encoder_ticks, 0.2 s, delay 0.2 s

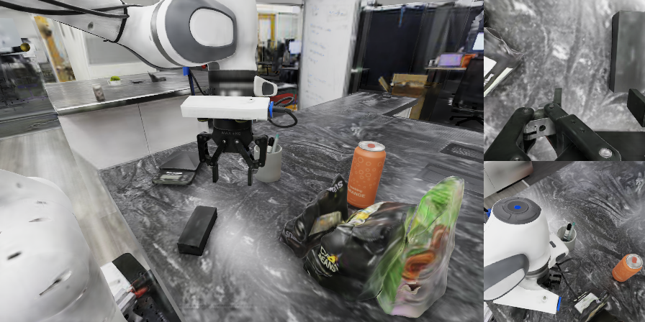R joints -8 -36 -2 -147 -6 104 -40, 315 -78 121, -14 -6 -99, -50 87 2, 70. Camera 11 -383 385, 66 60 -45, 66 -75 -4
1954,1642,2023,374,1982,3237,1596,70

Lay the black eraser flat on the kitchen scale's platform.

1971,1524,2058,265,1985,3219,1622,70
